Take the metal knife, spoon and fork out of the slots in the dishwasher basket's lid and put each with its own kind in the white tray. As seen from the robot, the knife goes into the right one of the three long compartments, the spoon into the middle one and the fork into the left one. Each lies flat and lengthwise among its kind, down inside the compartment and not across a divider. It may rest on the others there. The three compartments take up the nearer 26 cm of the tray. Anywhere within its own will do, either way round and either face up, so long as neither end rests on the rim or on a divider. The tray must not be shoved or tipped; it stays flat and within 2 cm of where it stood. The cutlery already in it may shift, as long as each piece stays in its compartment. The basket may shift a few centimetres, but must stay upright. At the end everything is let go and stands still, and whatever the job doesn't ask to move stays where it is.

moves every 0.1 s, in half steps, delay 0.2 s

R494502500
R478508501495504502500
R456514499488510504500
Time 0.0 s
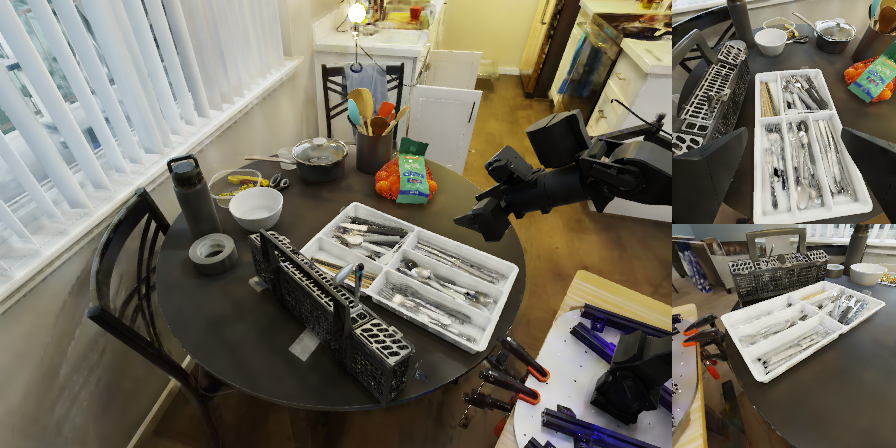C540 R562608384443565550569505573087

R436520496483514507500
R419528490480516508500
R405534481480518510500
R398538470479520512500
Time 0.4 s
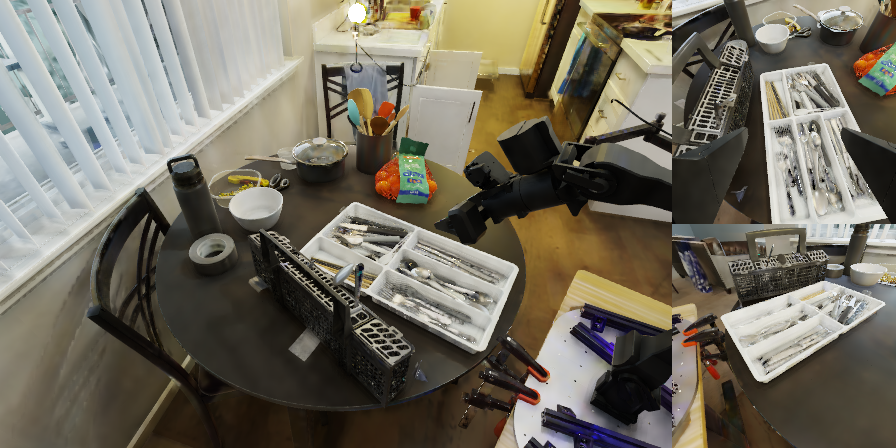C540 R552612382444568547573512568087

R397542461481520512500
R399544455483520511500
R409544451486518510500
R426536452488516509500
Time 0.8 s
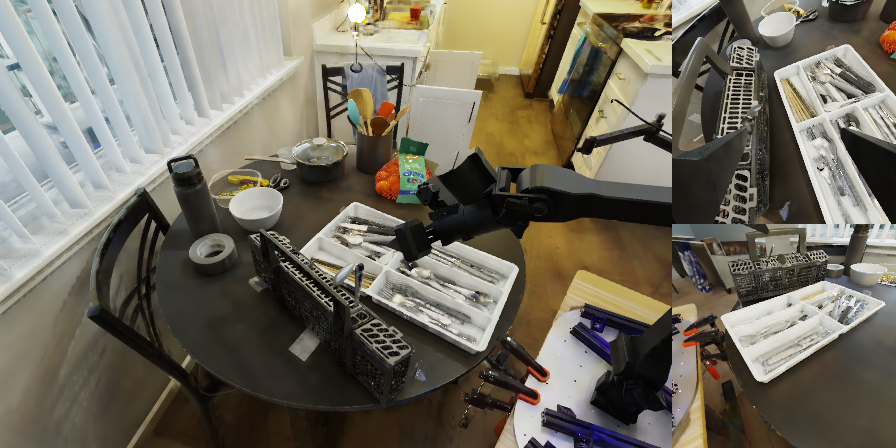C540 R532621375446571546580525555087

R444528461491512507500
R466518475494508506500
R488506492
hold
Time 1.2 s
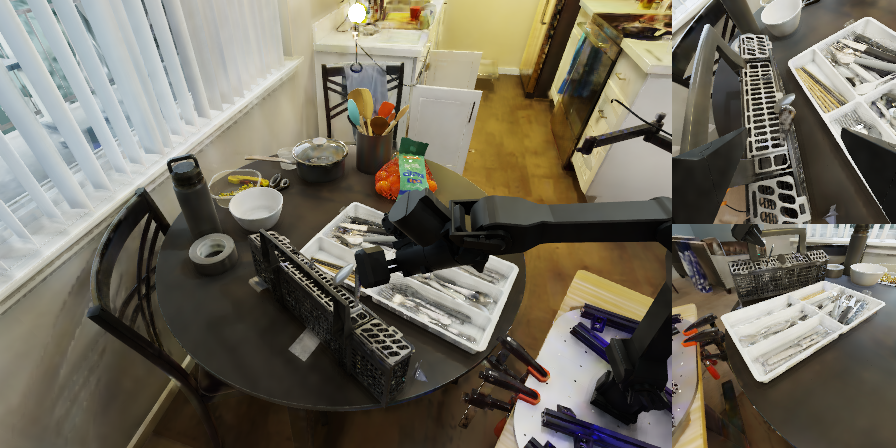C540 R518628366447572546583532545087

hold
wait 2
R494506506500502500491
R488510510498506499491
R488514510497508501482
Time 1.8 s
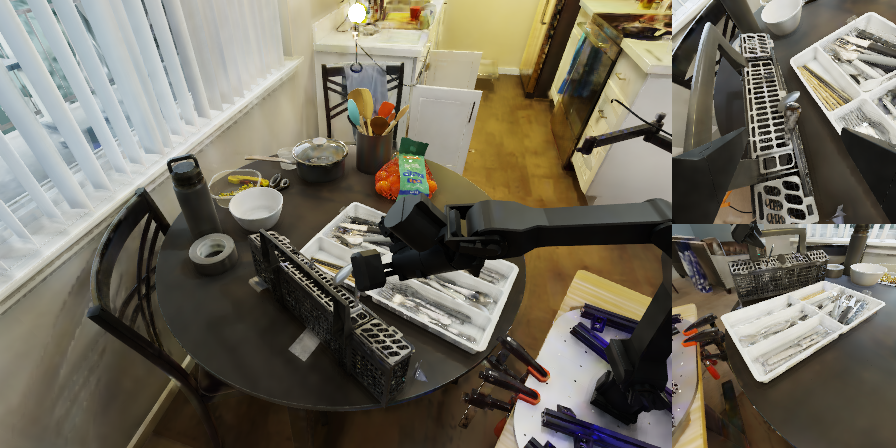C540 R517629365447571546583533544083

R490512509497506501482
R491514507498502499482
R490510509498502499492
R491508507500502500486
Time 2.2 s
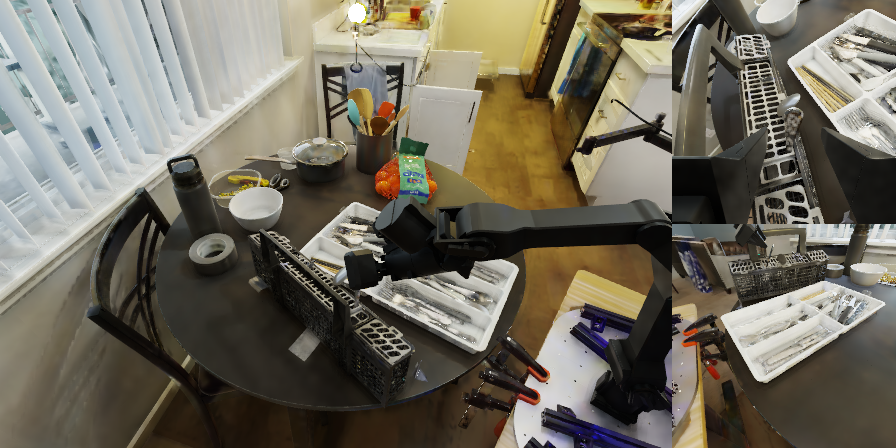C540 R515631367449572547585534540053

R492508506499500502505
R492510506
R494510506
R494508504
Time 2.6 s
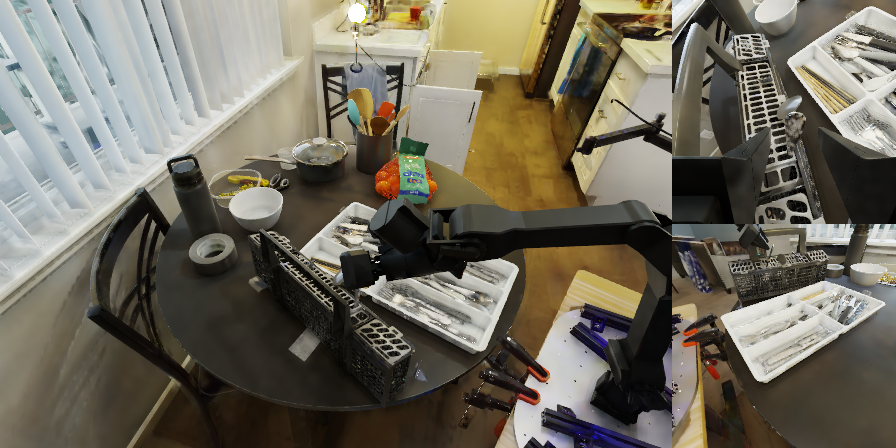C540 R513633369449572547585535539043

R494504504
R495506502
R494506504
R494508504
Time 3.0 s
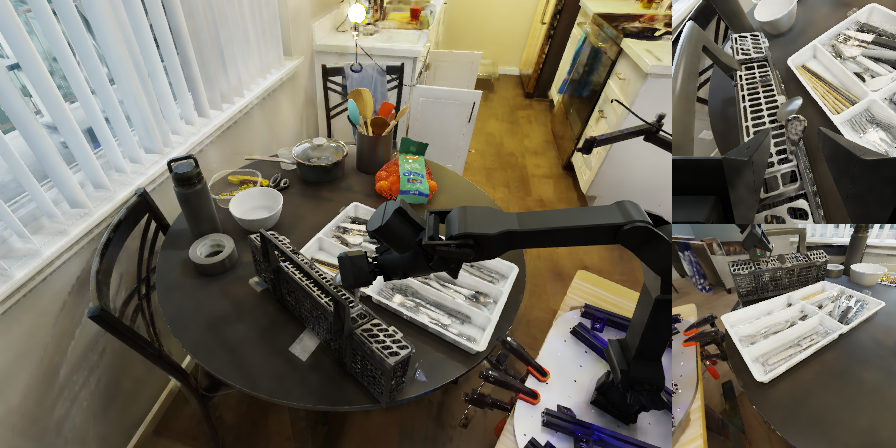C540 R512634369449572547585535539043

R494510504
R494508504
R496506505
R496506505
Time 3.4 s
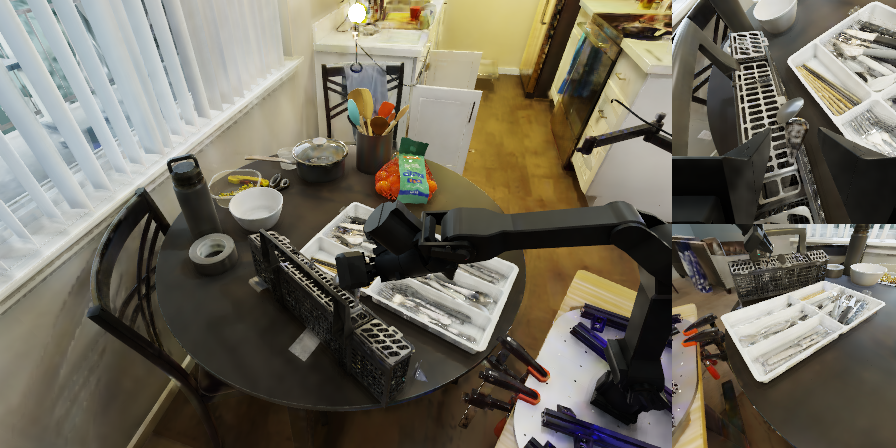C540 R511636370449572547585535539043

R496506505500502500500
R495506502
R497504501500500500491
R499502502500500500491
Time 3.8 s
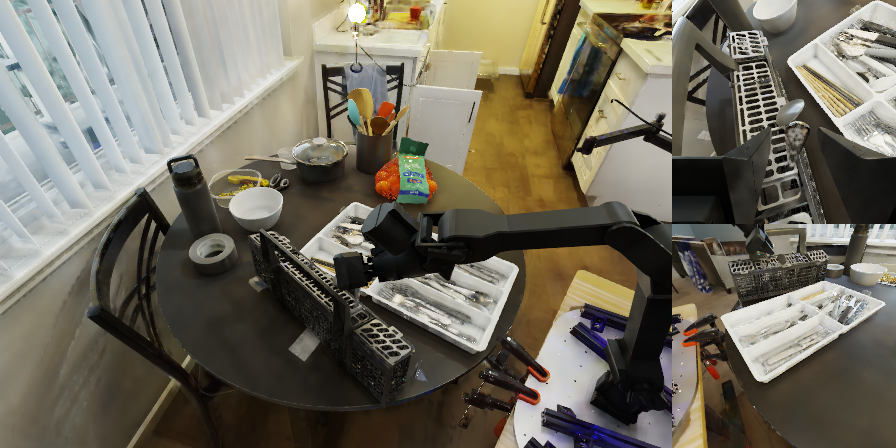C540 R510637371449572547585535539043

R500502500501500498482
R500500500500500500482
R501500498500500500484
R500502500500500500487
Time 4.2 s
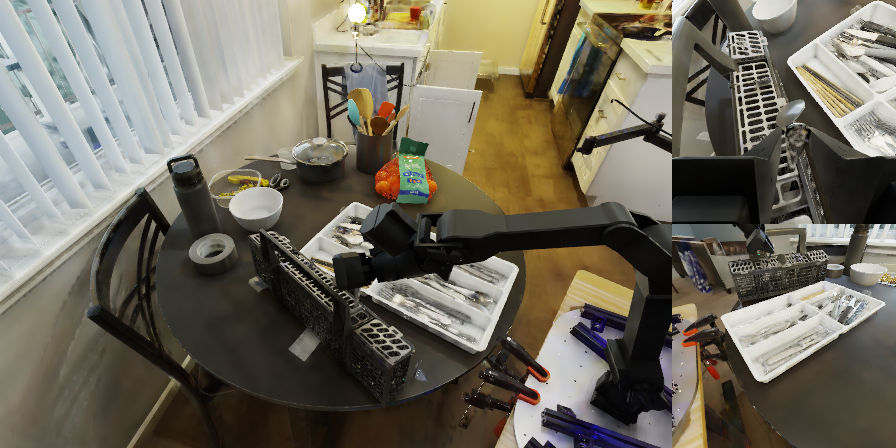C540 R510637371449572547585535539021

R500502500498500499488
R500500500498500499488
R500498500500500500493
R500500500500500500493
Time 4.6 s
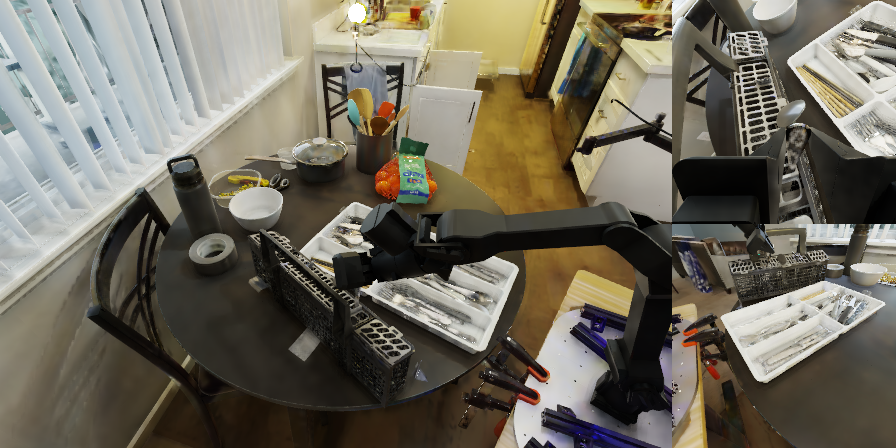C540 R510637371449572547585535539017

R500502500500500500493
hold
hold
hold
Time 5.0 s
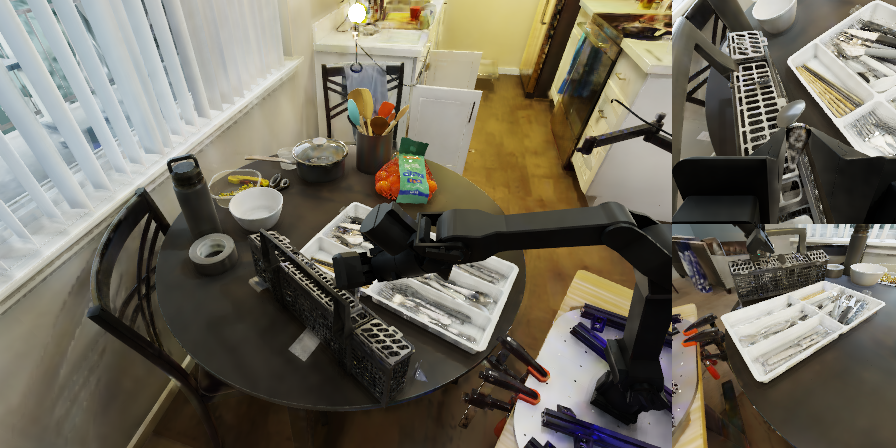C540 R510637371449572547585535539017

hold
R497498497502488505490
R494496494506476508490
R494496494509468512490
R493496491508464513490
R497488497506476508490
R499478508503490503490
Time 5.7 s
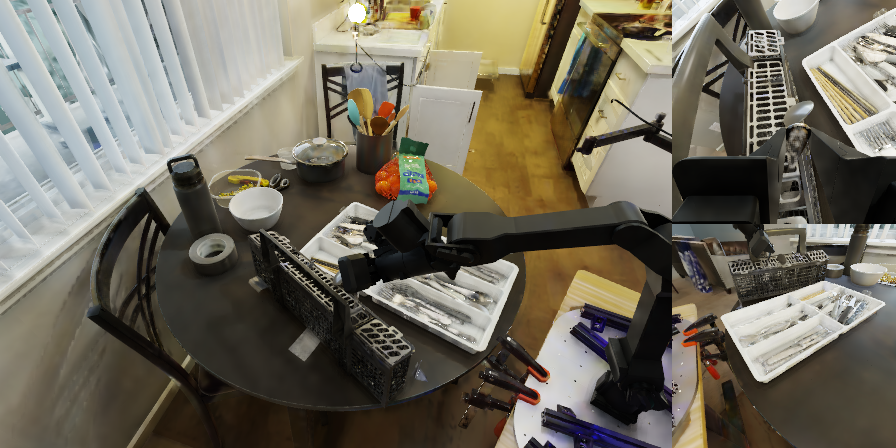C540 R509636371438567540576539553017

R500474511
R500472511
R502470513
R502470513
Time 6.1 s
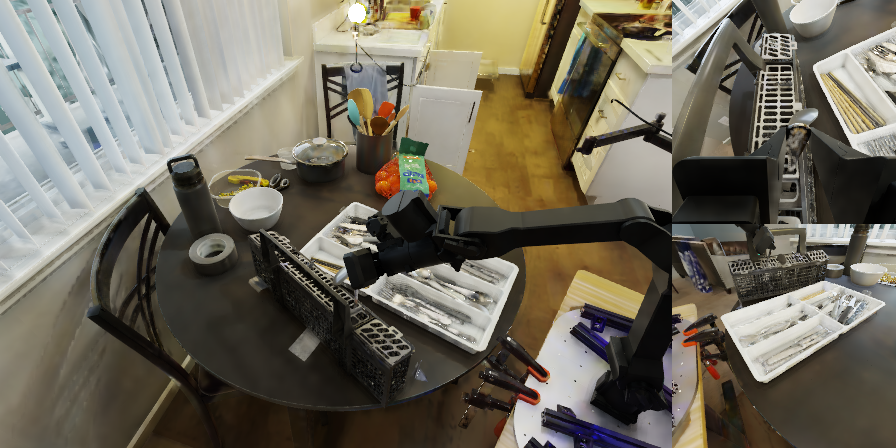C540 R509633372433565536571540559017

R501478509
R499490502
hold
hold
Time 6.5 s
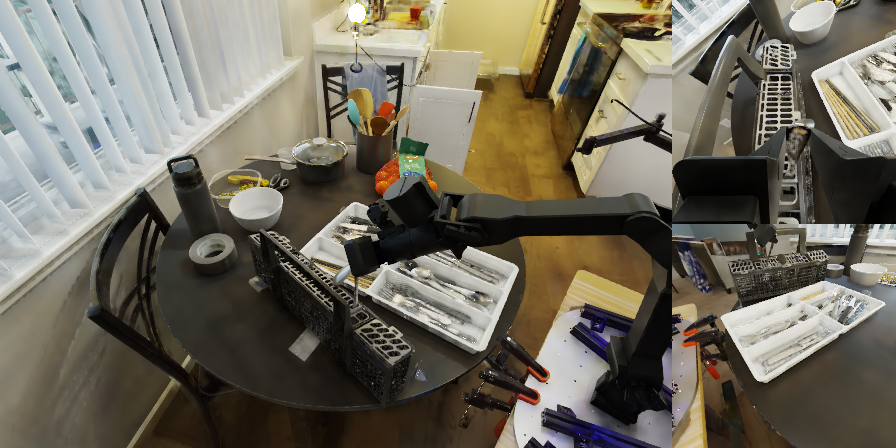C540 R509629374433565536571540559017

R498496499
R498496499
R499496502
hold
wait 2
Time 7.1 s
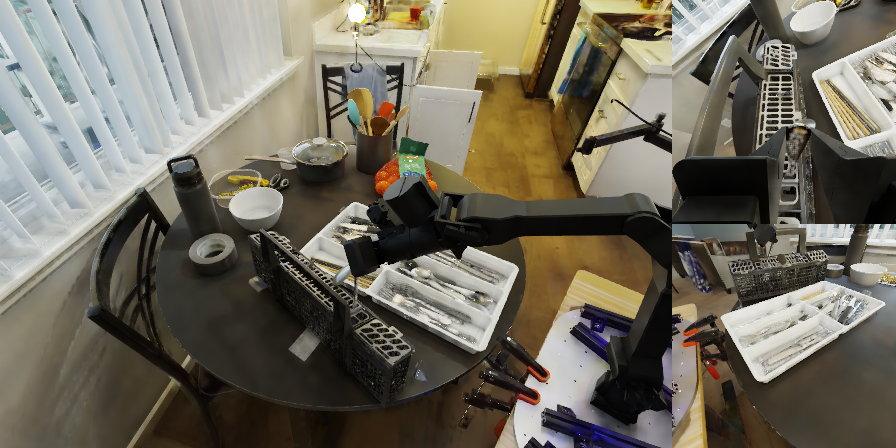C540 R509629374433565536570540559017

hold
R501490504
R503480510
R502478511
R502480511
R503476514
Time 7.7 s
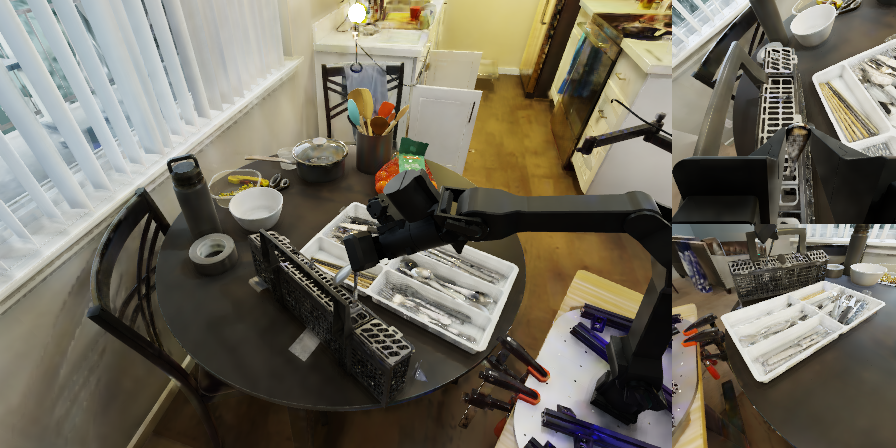C540 R509626375433565536570540559017

R503472514
R503482510
R501482509
R500480511
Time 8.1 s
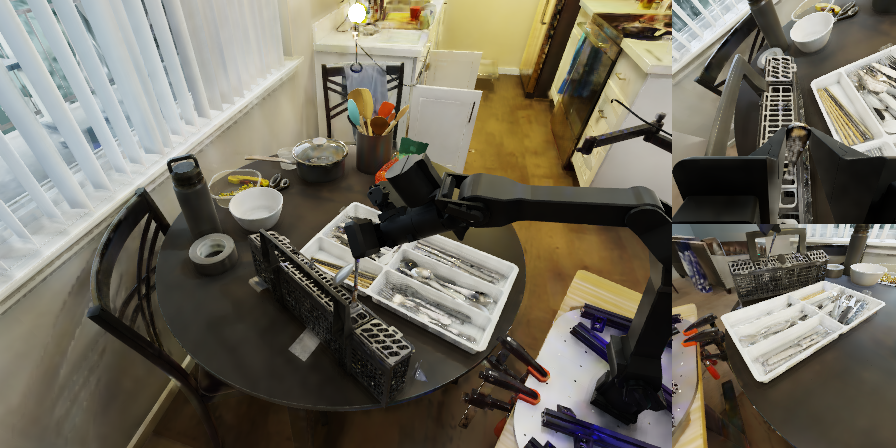C540 R509622377433565536570540559017

R502476513
R501480509
R503482510
R502480511
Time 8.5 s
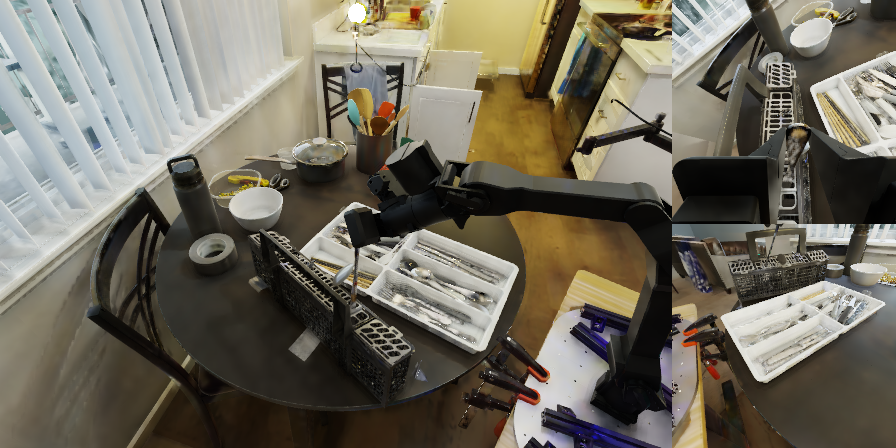C540 R509617380433565536570540559017

R502472513
R503480510
R503484510
R502478511
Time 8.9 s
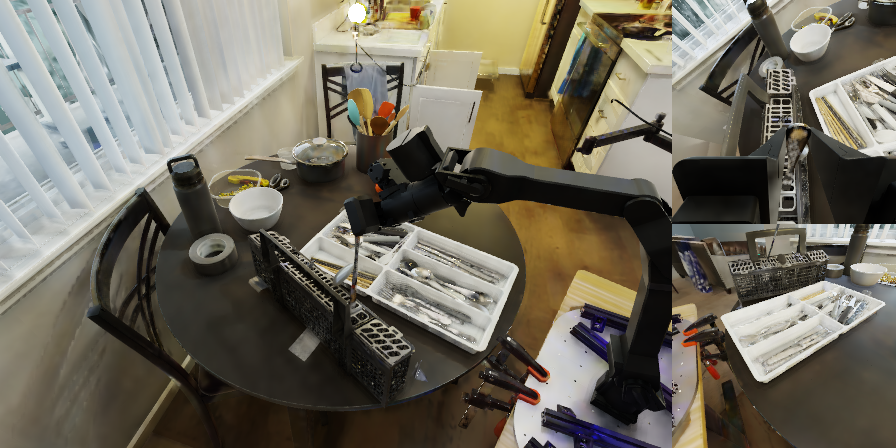C540 R510613382433565536570540559017

R502474513
R501482509
R501484509
R502478511
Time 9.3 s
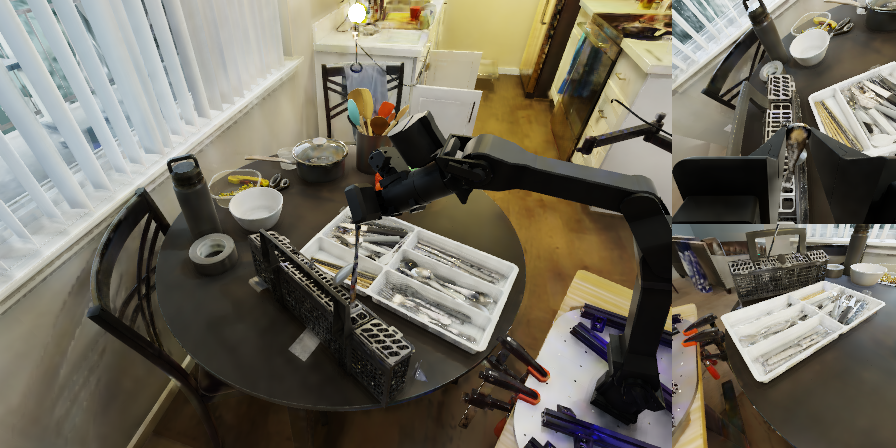C540 R510609384433565536570540559017

R504472512
R503480510
R507486509
R513486511500504500490
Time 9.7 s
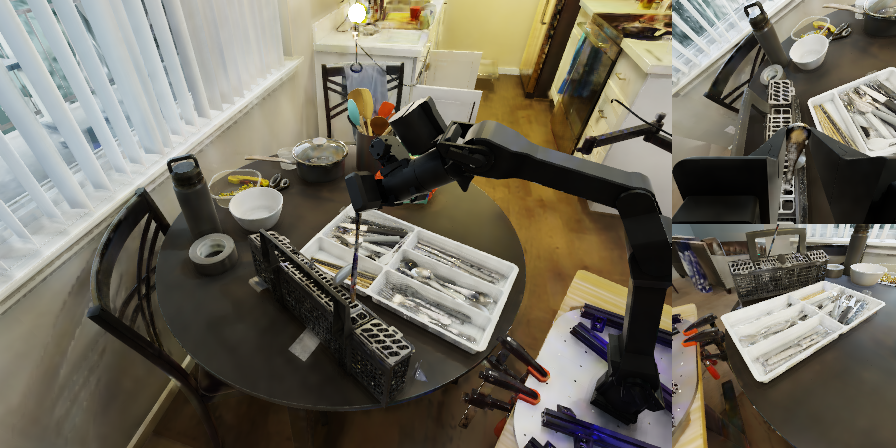C540 R510605386433565536570540559017

R518482515
R512486508
R503492503
hold
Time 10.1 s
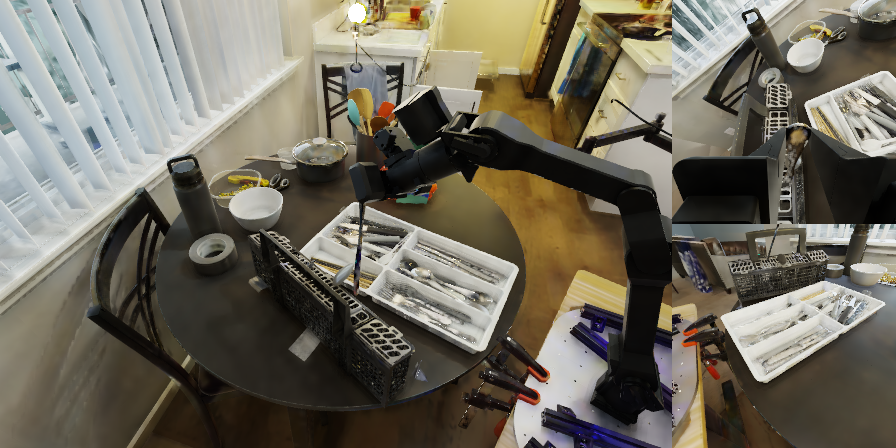C540 R512602389433565537571540558017

hold
hold
hold
hold
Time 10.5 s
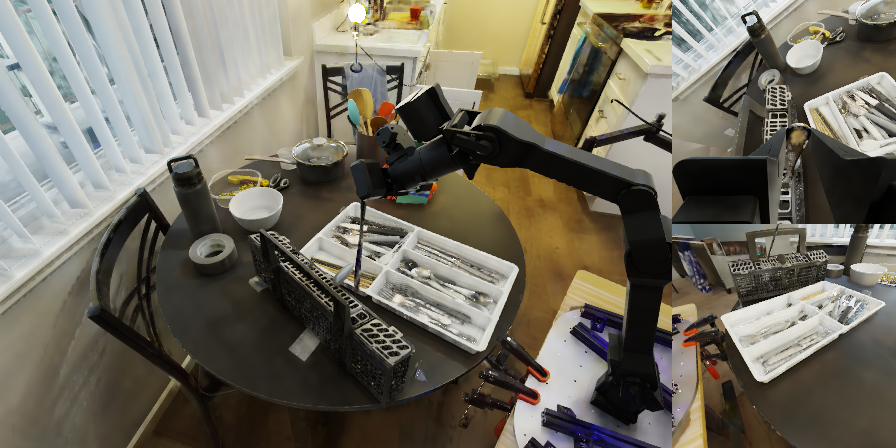C540 R512601389433565537571541557017

R503502503497502501490
R506506506493506502490
R514516514489512500490
R520522520485516501490
R529530527478522503490
R535534532473528505490
R543536534471532504490
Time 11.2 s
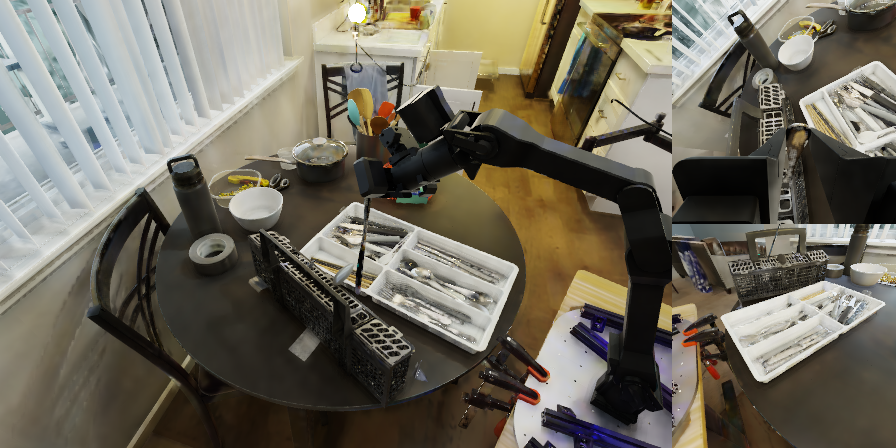C540 R516605392436567537575545548017

R550544537468536506490
R557548537466540507490
R561550537463546508490
R566552534461550509490
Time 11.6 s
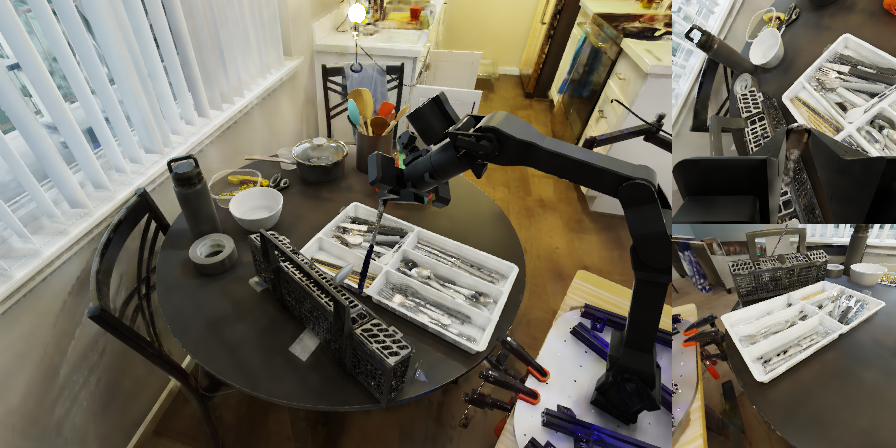C540 R525612398443573538582555518017

R573556534459554509490
R576556531458556510490
R581556529460558511490
R582558521459560513490
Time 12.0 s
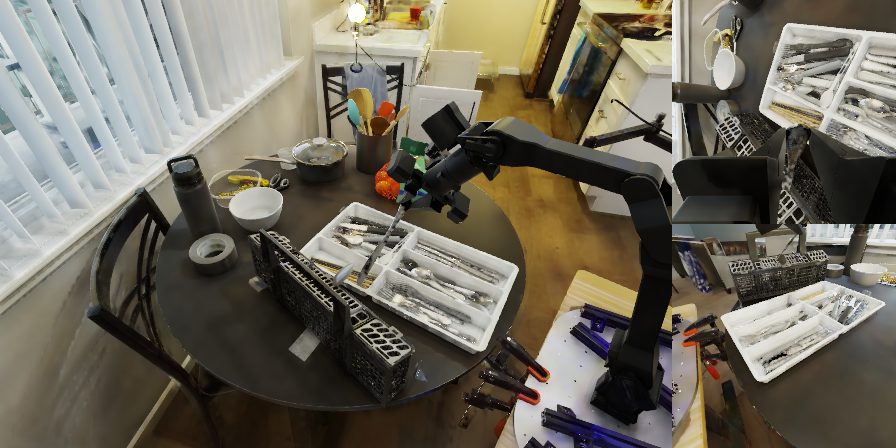C540 R538622405453580537577558473017

R583558517459564513490
R584556513460564511490
R584554509462564512490
R582554502462564510490
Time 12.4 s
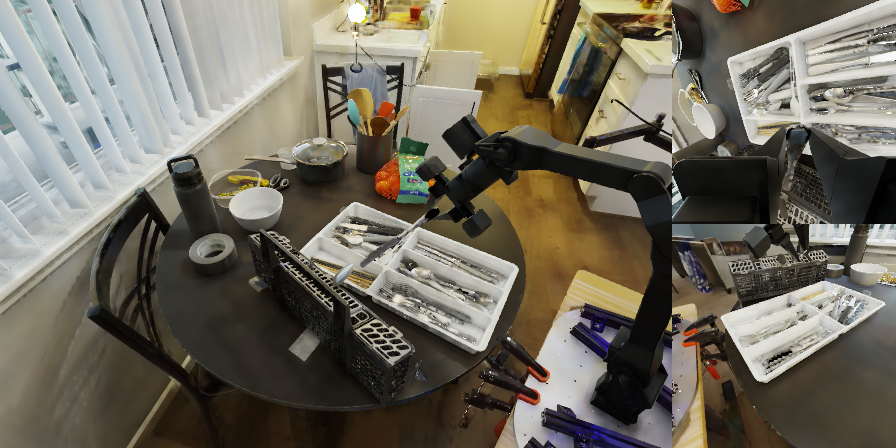C540 R555633409462587533551549429017

R580554495464566511490
R575548491466564511490
R572546488469562510490
R567542486471558509490
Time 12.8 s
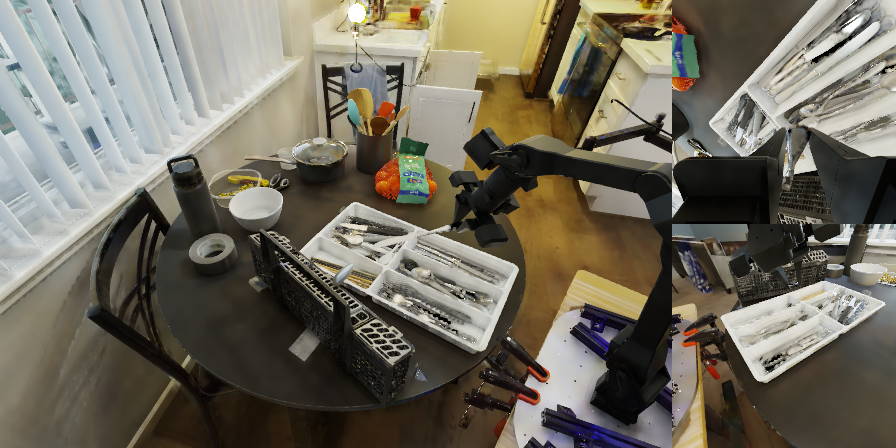C540 R571643409470592526509530405017

R561540484472554507490
R555536482474550508490
R550532480478546507490
R543526481482542504490
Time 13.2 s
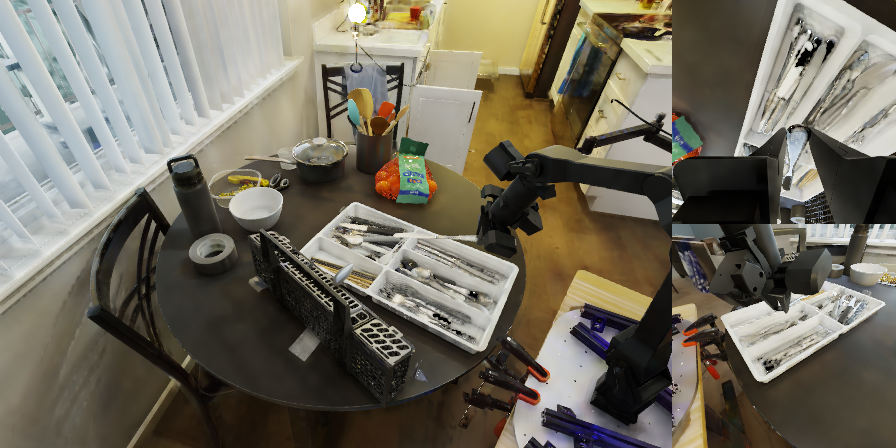C540 R584651407475595519469511405017

R534522482484534503490
R526516486489528502490
R520514490490520503490
R510506495495512502490
